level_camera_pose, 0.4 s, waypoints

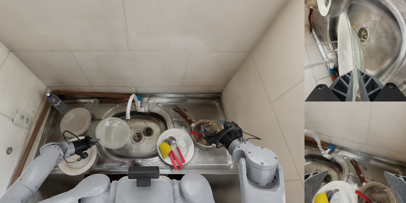R 263 672 254, -25 59 77, 95 0 31, 82. L -309 960 266, 67 59 46, -49 81 -33, 5. Camera 1082, 1 88 48, 100 -1 0
R566668313475559577595500531082 L423740317567559546451581467005

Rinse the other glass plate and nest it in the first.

L440750327570564532442577474000
